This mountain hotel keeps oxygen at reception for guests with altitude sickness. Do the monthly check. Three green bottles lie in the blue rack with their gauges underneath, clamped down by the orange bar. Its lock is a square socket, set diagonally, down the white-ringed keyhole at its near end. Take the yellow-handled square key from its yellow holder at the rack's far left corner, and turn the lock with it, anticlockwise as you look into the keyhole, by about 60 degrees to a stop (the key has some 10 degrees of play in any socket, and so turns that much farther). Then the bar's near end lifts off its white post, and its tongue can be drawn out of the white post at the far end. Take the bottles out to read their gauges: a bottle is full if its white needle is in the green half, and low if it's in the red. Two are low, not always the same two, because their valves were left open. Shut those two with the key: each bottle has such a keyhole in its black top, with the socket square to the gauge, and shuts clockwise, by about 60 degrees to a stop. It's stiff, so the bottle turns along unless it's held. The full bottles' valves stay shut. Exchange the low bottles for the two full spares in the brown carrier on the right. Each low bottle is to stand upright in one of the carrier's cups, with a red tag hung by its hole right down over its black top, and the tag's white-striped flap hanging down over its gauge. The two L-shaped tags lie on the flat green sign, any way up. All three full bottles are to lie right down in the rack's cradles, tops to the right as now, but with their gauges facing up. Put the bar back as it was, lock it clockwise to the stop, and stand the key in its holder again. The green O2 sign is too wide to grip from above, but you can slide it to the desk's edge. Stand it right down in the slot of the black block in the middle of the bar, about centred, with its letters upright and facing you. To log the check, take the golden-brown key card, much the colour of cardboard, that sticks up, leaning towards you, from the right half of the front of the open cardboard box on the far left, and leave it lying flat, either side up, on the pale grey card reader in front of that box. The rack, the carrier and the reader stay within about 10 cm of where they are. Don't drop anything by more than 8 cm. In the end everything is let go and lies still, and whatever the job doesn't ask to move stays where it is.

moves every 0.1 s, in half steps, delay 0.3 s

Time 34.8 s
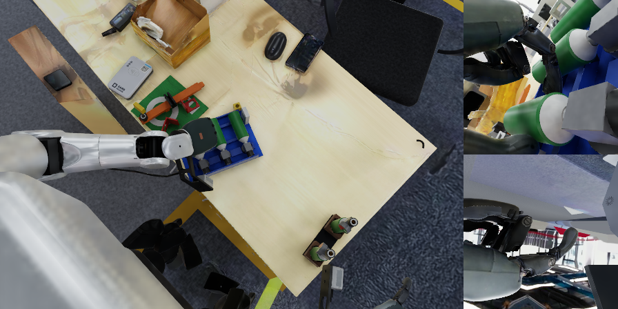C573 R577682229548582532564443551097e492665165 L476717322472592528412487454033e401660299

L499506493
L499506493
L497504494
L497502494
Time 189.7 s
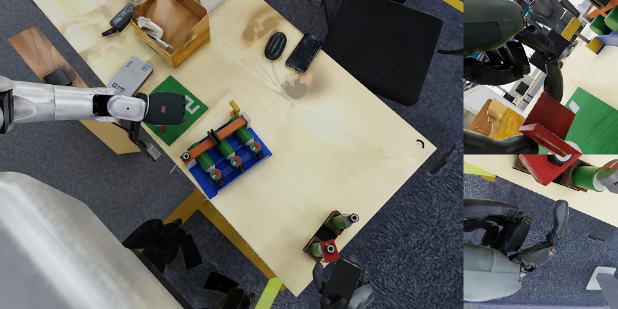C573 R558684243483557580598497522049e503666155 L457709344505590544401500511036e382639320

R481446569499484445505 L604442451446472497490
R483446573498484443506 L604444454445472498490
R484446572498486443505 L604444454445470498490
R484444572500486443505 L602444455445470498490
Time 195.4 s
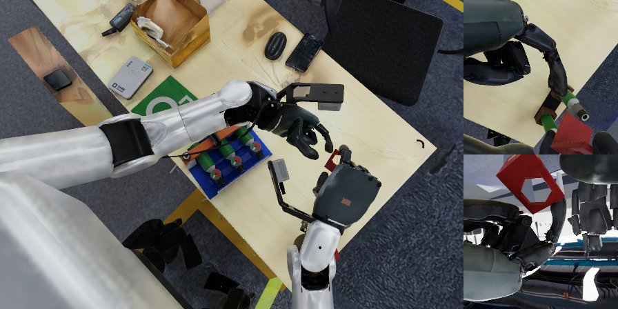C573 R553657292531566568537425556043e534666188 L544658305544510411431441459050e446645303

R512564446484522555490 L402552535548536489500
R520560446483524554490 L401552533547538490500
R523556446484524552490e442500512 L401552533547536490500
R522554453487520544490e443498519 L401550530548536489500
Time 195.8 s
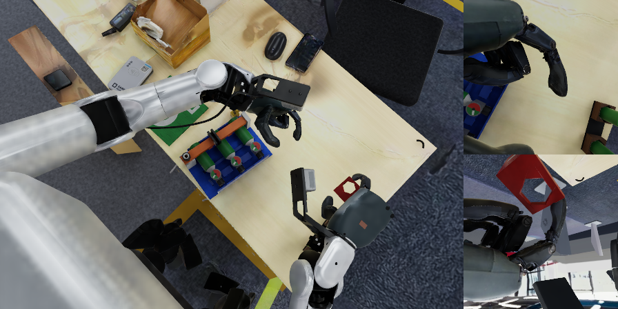C573 R560669280514583554570453553043e523669184 L525667312523539411416462462050e433644314

R510554468488516540490 L399550529548538489500
R510550485493510524490 L399550529547538490500
R508544500499504507490 L401550530547536490500
R508530503 L399550529547536490500
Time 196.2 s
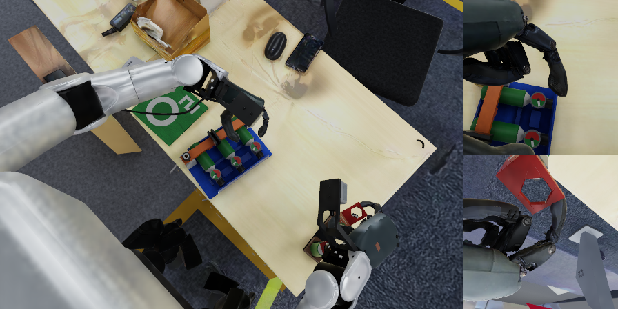C573 R567682270493590544589486543043e515669186 L502679319503571430404484479050e417641323

R508522503 L399552529547538490500
R507510501e493498510 L399552529547538490500
R504504499e489498508 L399550526547536490500
R494500503 L406548528547538490500
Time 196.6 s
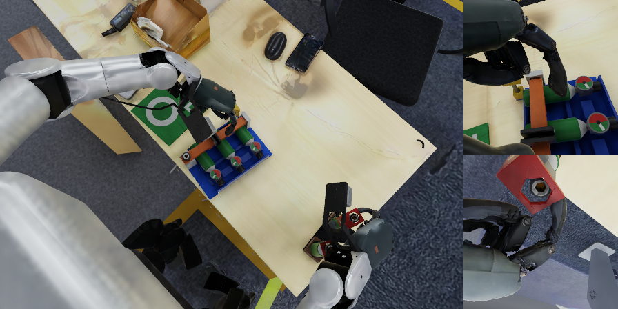C573 R568688270491589544590488542043e514669187 L484689325495590456400494500050e404637327

L415548528544540490500
L433546532540542489515
L446544536535546490515
L463542542534546492522
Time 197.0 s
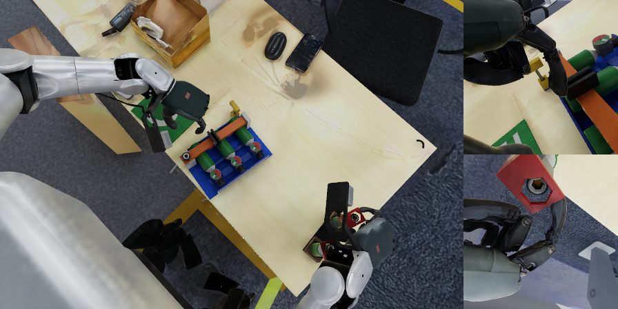C573 R569688271492589544590488542043e513669188 L466699331495600492404498527050e393633328

L474540545534548492517
L491542531526540492516
L498548518518530493512
L504544501509516497508
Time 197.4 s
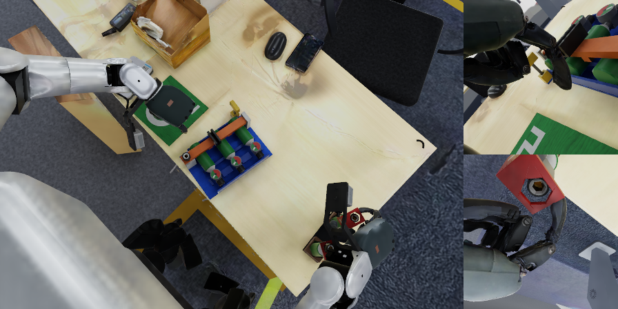C573 R568688270492590544590488542043e513669188 L457708340505598519419492559073e392633328

L507538490503502500505
L507522490
L503508494
hold
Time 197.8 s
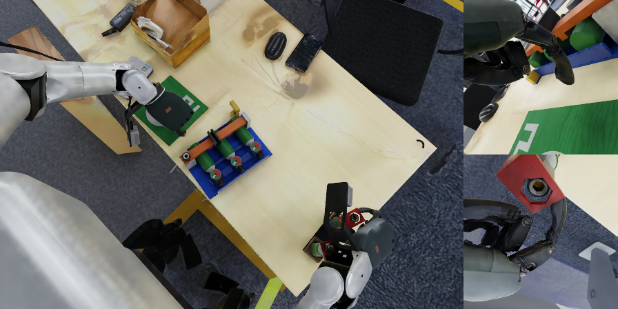C573 R568688270492590544590488542043e513669188 L457717341510596527427489568080e397637326

hold
hold
R503506500
R506512500501500501490
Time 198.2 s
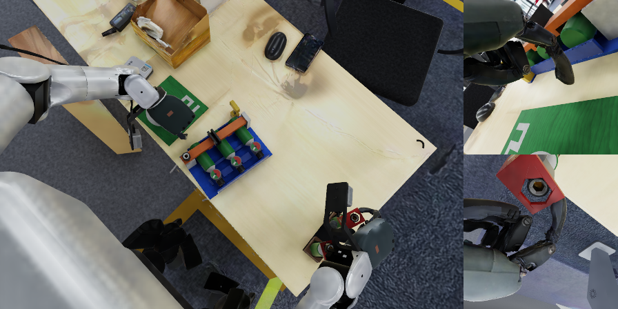C573 R568688270491589544590488542042e513669188 L457718341510596527427489568080e398638326

R506508500
R504502499
hold
hold
hold
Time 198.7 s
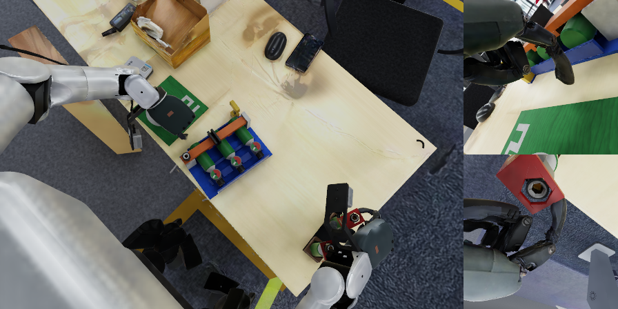C573 R569689270491589544590489542042e513669188 L457718341510596527427489568081e398638326

hold
R503500500
R504502501
R501504501
R501506501
R500508500
R500508500
R500504500
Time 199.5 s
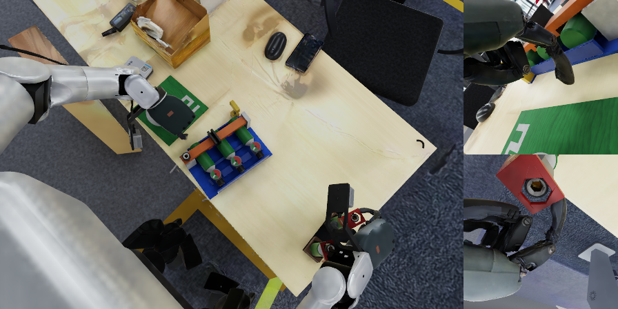C573 R569690270491589544590488542042e514669188 L457718341510596527427489568081e398638326

hold
hold
hold
R499506499 L497484503
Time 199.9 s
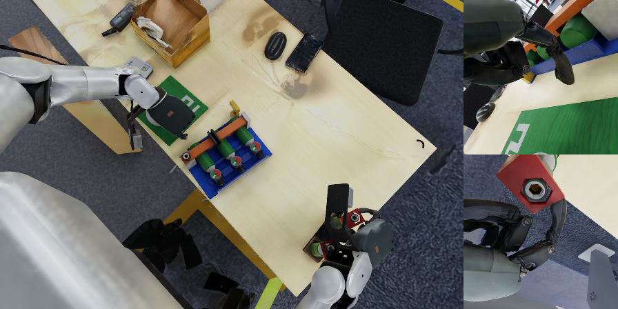C573 R569691270491589544590488542042e514669187 L457718341510596527427489568081e398637326

R499510499 L494468506
R499514499 L493456516497488500500
R497514497 L493454521494478500500
R497510497 L498474530492460500500
R499506499 L504492533490444499500
L503502531489440500500
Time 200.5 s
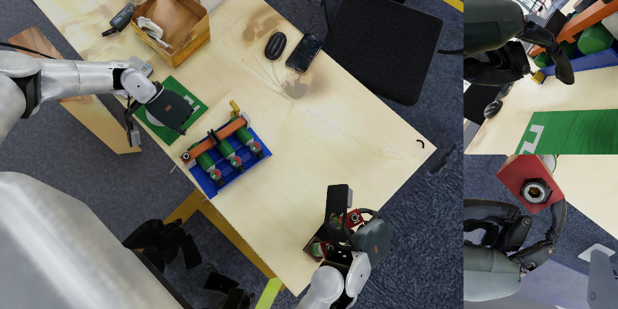C573 R569693270491589545590488542042e514669187 L456711343508596525422490562081e394635327

L501504530489442500500
L504504530489442500500
L505504528487440501500
L508502528487440498500
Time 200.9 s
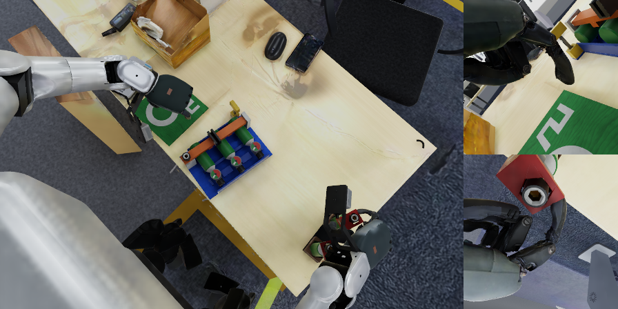C573 R569693270491589544590488542042e514669187 L457710351499598519403495523081e391634327

L508502528487442498500
L505504528489442500500
L507504530489440500500
L505504528486442500500
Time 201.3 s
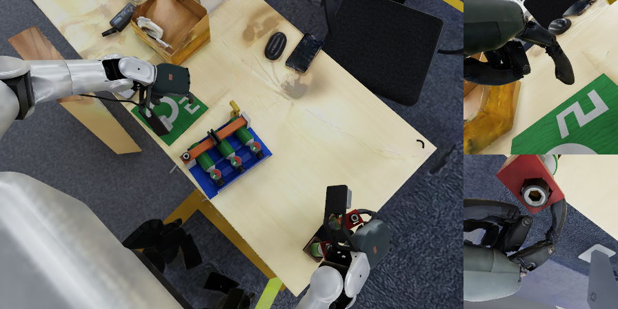C573 R569693270491589544590488542042e514669187 L459710358493599508402495479081e391637325

L508504528487444498500
L510516527492454500500
L513530524492464500500
L514534517494480500500
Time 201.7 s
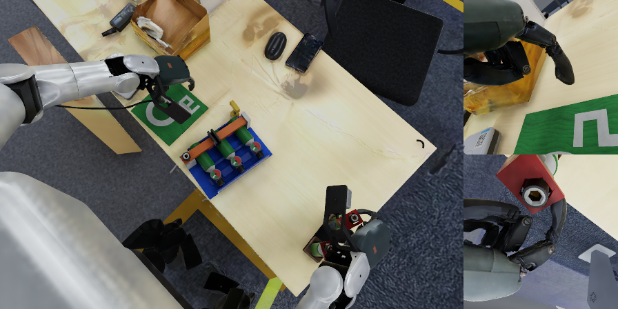C573 R569693270491589544590488542042e514669187 L460711365492600497421492439081e395640323

L514532511
L508520503
L504506499
hold
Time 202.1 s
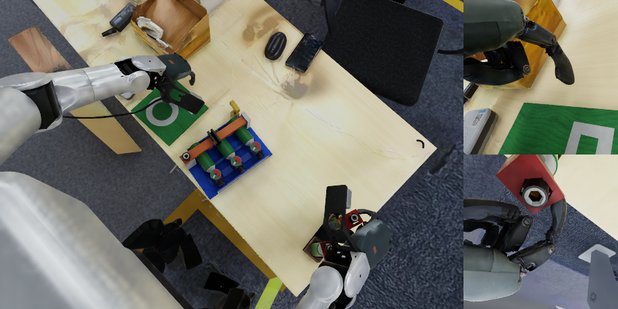C573 R569693270491589544590488542042e514669187 L462717369493599492432489427081e401643322

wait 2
R500500500500500500518
R500500500500500500518
R500500500500500500514
R500500500500500500505
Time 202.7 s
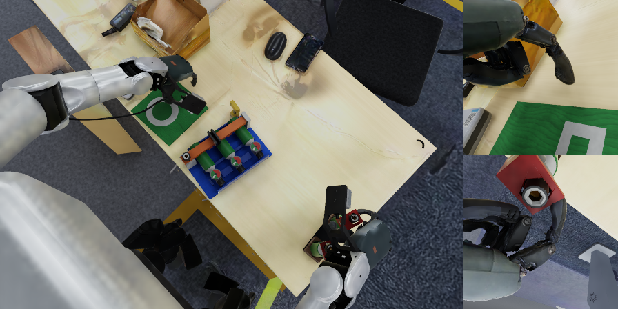C573 R569693270491589544590488542043e514669187 L463718369493599492432489427081e403644321

hold
hold
hold
R503488497 L497508494
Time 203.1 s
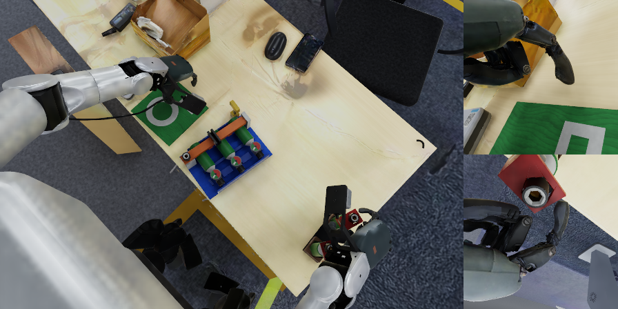C573 R569693270491589544590488542051e514669187 L463718369493599492432489428081e403644321

R506476494 L493516490
R507454487 L486520483
R507440484 L483520480
R517436472501496499500 L475512474
R526438461501492499500 L466508466
R543450447501486496500 L458506460
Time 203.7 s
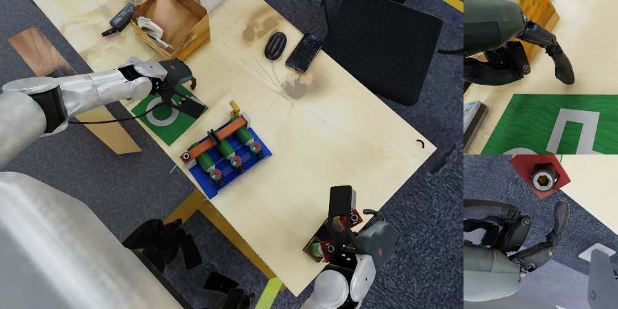C573 R570685268491589544590489542051e515669186 L461721366494599492431490428081e401645320

R556458440503480494500 L455508457
R550472448500484494500e537500480 L456508462
R536480465500490494500e521498496 L461508466
R511486489503494500500 L475500480
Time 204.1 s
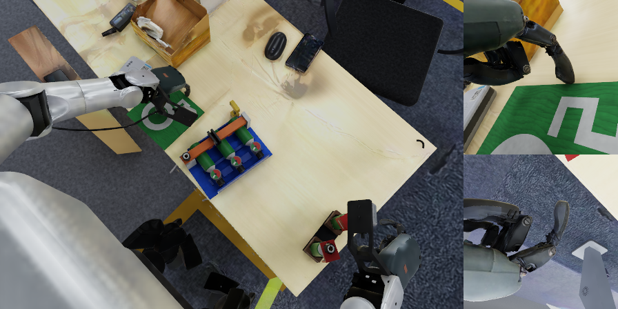C573 R577676258486588544585488552051e520669183 L455721360494600493431491428082e393645318

R506492497 L489490491
R501496501 L496482499
R503496500 L499478504
R503496500e491500511 L500486506
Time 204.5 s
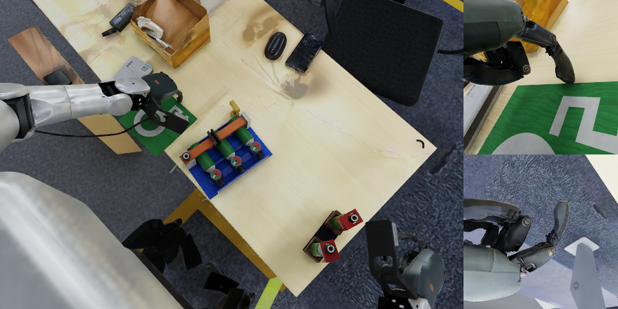C573 R581673253485589544582487556051e524669180 L451720355493599492431489428083e387644317

Re491500511 L499494504
R496496504
hold
hold
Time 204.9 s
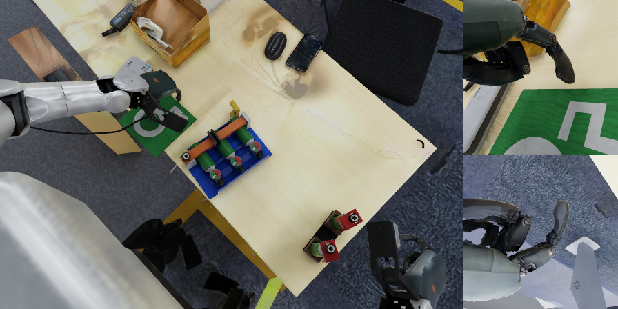C573 R582673253485589544582487556051e524669181 L451717355493599492431489428083e385642318

hold
hold
hold
hold
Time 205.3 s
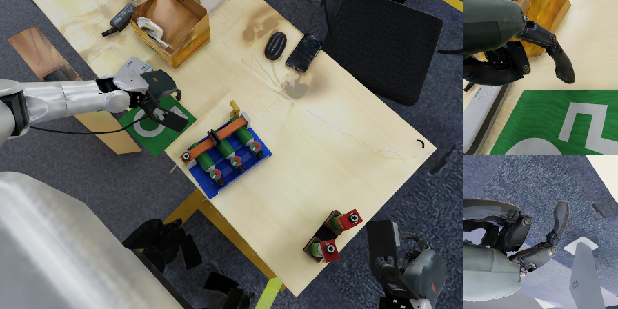C573 R582673253485589544582486555051e523669182 L451717356493599492432489428083e385642318

hold
L500486500
L500470500
L503456492492492491496
L506448480482480481500
L507462470470470473493
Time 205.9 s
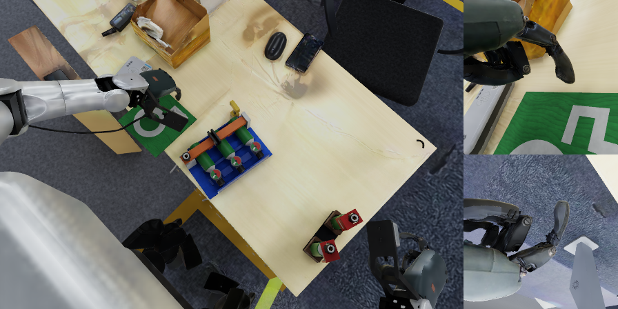C573 R582673253485589544582486555051e523669182 L451714356493599492432489428083e383641318

L512478463463462466494
L509488460461458466490
L507488459458456466492
L502492462456454467490
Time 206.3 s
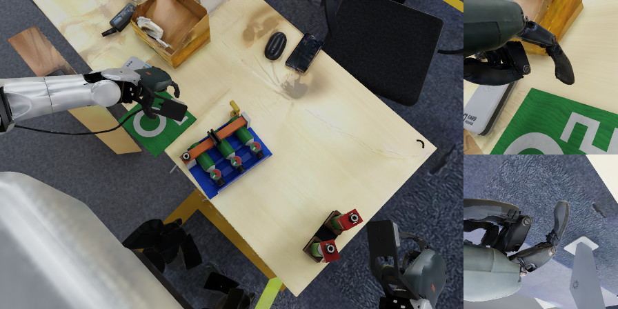C573 R582673253485589544582486555051e523669182 L454705351517595472446485417078e378640316

L496494465458454469493
L488498467458454471492e475524443
L482500473458454471494e475524440
L475502477456450473492
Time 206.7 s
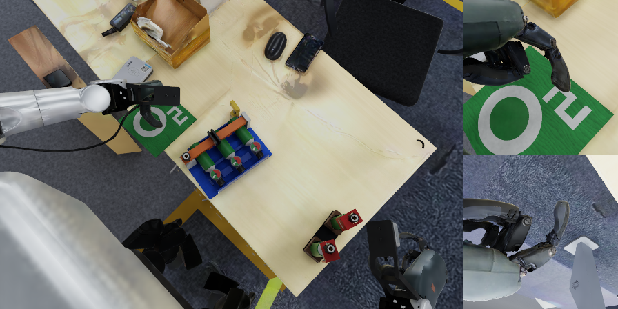C573 R582673253485589544582486555051e523669182 L454702343555571456474465410060e372644307

L470502481456450476494
L465508481455452477492
L459510481455452477494
L455516480453450478500
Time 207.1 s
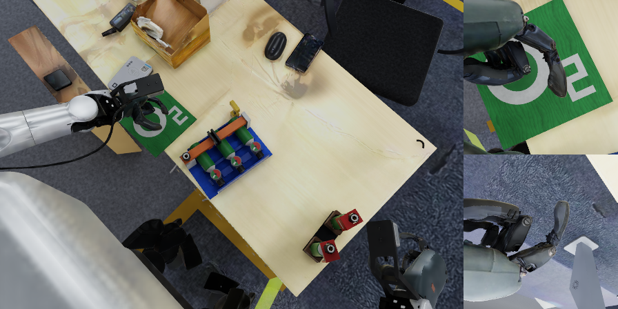C573 R582673253485589544582486555051e523669182 L450702339579547461493444418048e368647297

L453520478453450478500
L449524477453450478500
L445526476453450478500
L441532474452452480500
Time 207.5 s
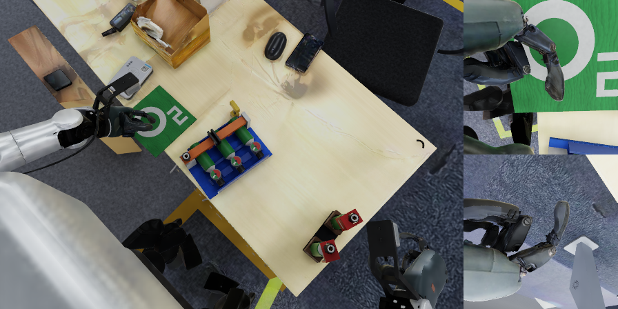C573 R582673253485589544582486555051e523669182 L442704336596521482507419442041e364649285

L438536474452452480500e502504436
L441538477456452481500
L445542478458456483500
L460554494472470488500
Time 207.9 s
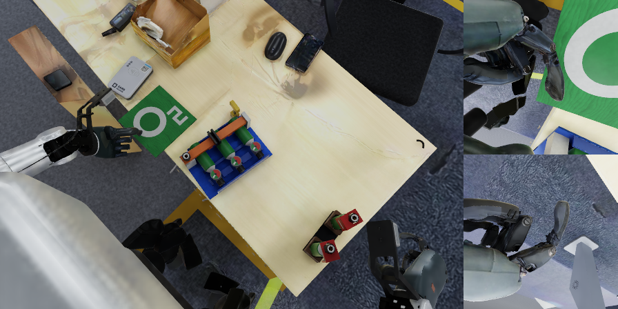C573 R582673253485589544582486555051e523669182 L430709332599504513507403477041e364651272

L476566510484484496500e550534493
L493554518492492497500e552534505
L500540517497496497500
L501522510
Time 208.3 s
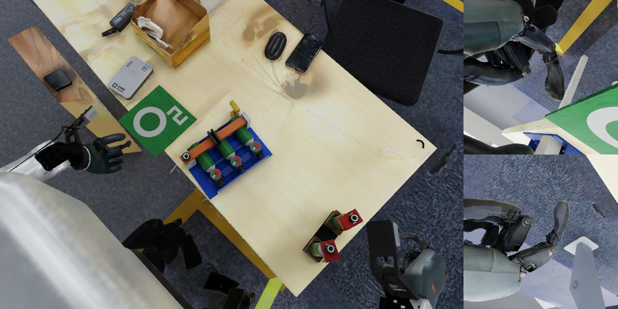C573 R582673253485589544582486555051e523669182 L422720330594501534501400499041e367653266

L501508501
hold
hold
hold
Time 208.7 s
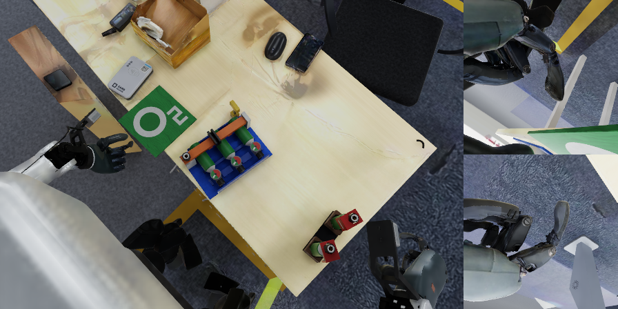C573 R582673253485589544582486555051e523669182 L422725332593500535500400500041e373657268

L507504507
L515504516
L527502527
L535502533
L531500529e531514517
L524500521e527512510
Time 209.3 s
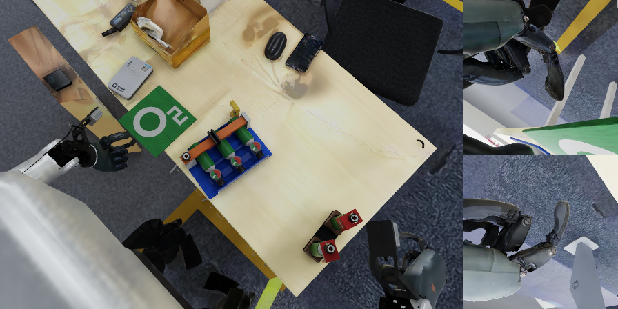C573 R582673253485589544582486555051e523669182 L425725336593500536500400500041e376658270

L511502511500498500462
L504500504500498500462
hold
hold
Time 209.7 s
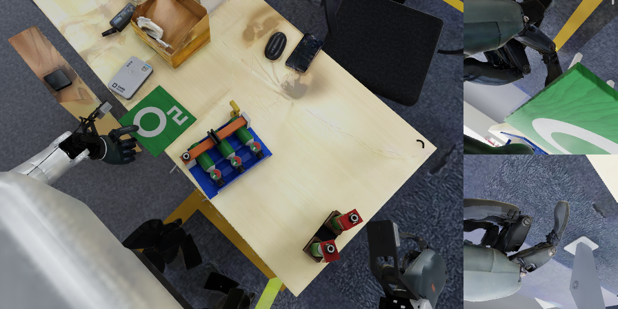C573 R582673253485589544582486555051e523669182 L429725340594500535500400500007e379660273

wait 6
L499486499
L499472499
L507454507515506513500
L514444514531508526500
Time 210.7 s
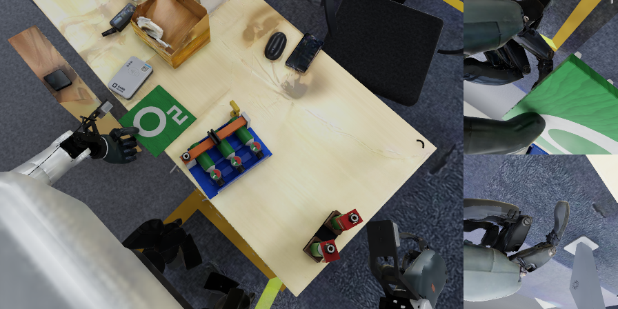C573 R582673253485589544582486555051e523669182 L429725339593501536501400500000e379660272

L520438517541510533500
L521442516544512538500
L523442517546514539500
L524444516545514537500
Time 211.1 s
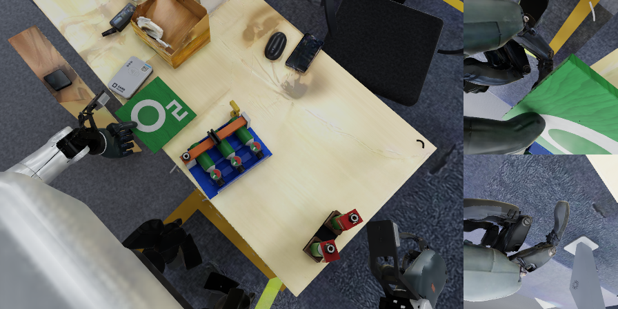C573 R582673253485589544582486555051e523669182 L431714342594511534518403481000e375658269

L523450517546514536500
L523456517548516534500
L521462516549516533500e514508497
L518468516548516531500e521512487
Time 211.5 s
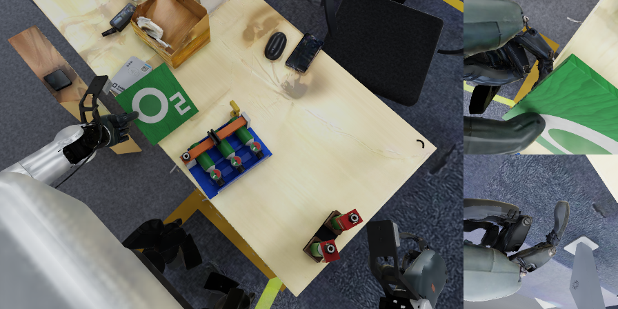C573 R582673253485589544582486555051e523669182 L434704346591527532541425449000e374657269

L517476514546516527500
L515480516548518529500
L514482514548518529500e520510497
L513482516546518527500e527512490
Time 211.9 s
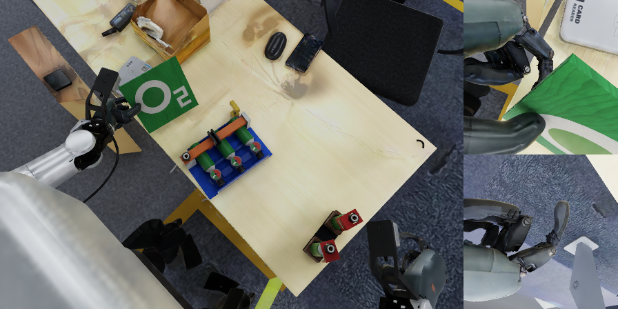C573 R582673253485589544582486555051e523669182 L437697349587537534548460422000e375658269

L508490511530510519500
L507494510520506511500
L506496506510504504500e514506492
L504498501e513506490
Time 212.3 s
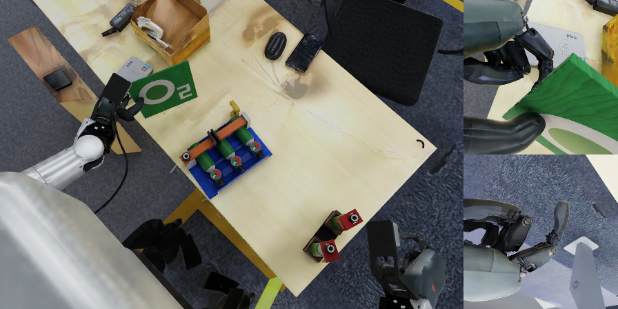C573 R582673253485589544582486555051e523669182 L439693352583543536542495409000e378660269

hold
hold
hold
L506484500500504500500
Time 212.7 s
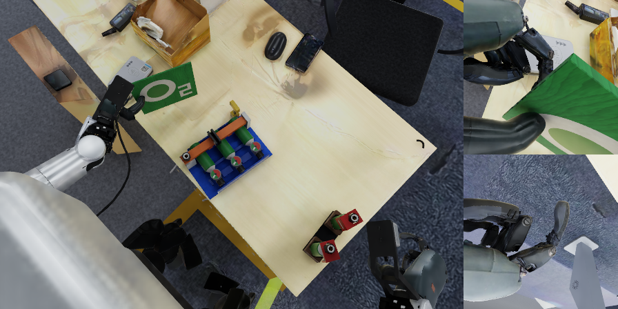C573 R582673253485589544582486555051e523669182 L440693352583543537541500409000e379660269

L510470499500508500500
L520444494500520500500
L528422492500530500500e480490500
L535426490503538500500e482490513
L537440489501540499500
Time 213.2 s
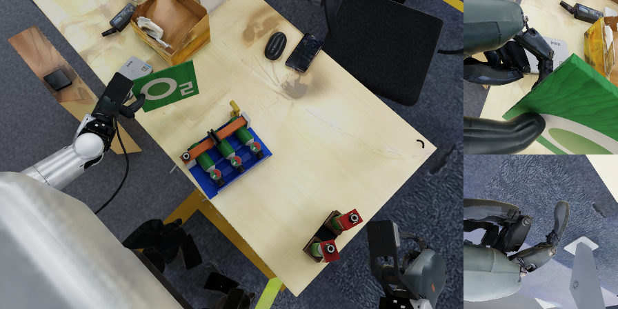C573 R582673253485589544582486555051e523669182 L442687352585543531534499406000e377659270

L544460488500546500500
L548470489501548501500
L554482486501554501500
L557486486503556500500
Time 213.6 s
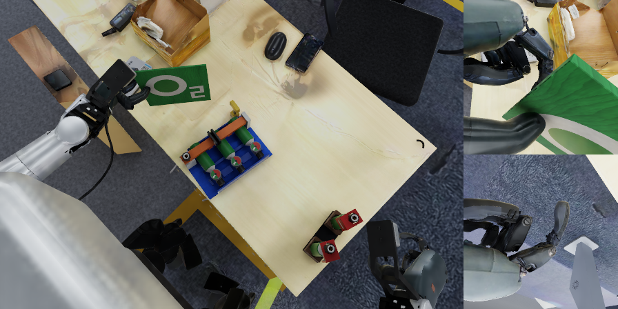C573 R582673253485589544582486555051e523669182 L451675349591542503504499400001e373656277

L555492490501556499500
L555496490500554500500
L555500490501552501500
L555500490501554499500
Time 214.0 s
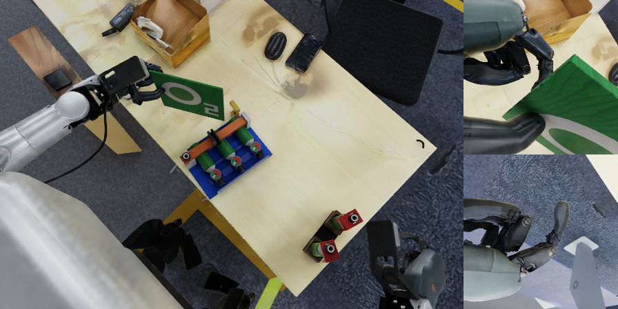C573 R582673253485589544582486555051e523669182 L462672345585542467464499407001e373653292

L552502493501552499500
L551504495501548499500
L540512497501532499500
L528518500501518499500
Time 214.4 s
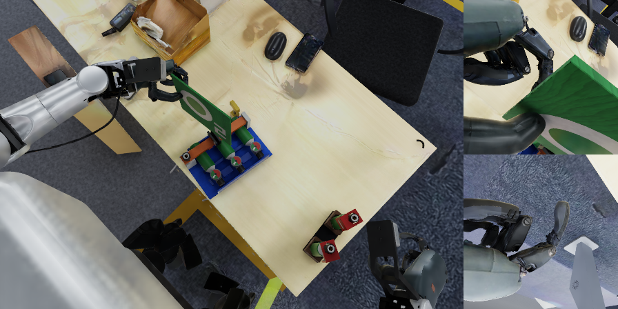C573 R582673253485589544582486555051e523669182 L473673342565542437431499428001e383650306

L511526497500510500500
L504524501
L500516500
L500504500
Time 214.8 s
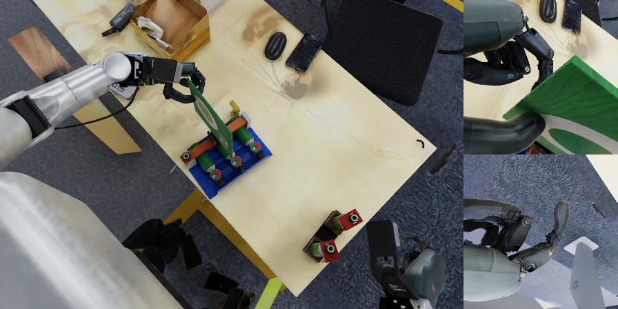C573 R582673253485589544582486555051e523669182 L479677341554542427419500441001e392649314

hold
hold
L499504499
L497508497
